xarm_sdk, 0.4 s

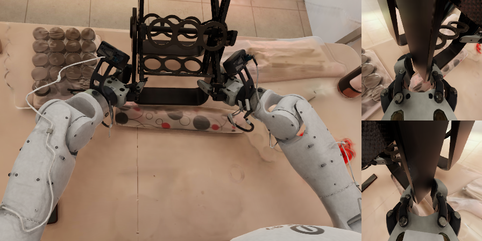R 520 -9 164, 59 71 -37, 70 -69 -21, 43. L 517 179 162, 69 -61 -40, -59 -79 19, 37. Camera 149 199 859, 33 -18 -93, -5 -98 17
right.set_servo_cartesian([519.6, -8.9, 163.6, -150.5, -64.8, 18.3])
right.set_gripper_position(305)
left.set_servo_cartesian([517.5, 178.9, 162.3, 154.6, -63.7, -13.6])
left.set_gripper_position(263)

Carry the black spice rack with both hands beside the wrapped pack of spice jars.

right.set_servo_cartesian([576.4, -3.0, 140.4, -150.5, -64.6, 19.0])
right.set_gripper_position(0)
left.set_servo_cartesian([571.4, 184.1, 140.4, 154.2, -64.1, -12.5])
left.set_gripper_position(0)
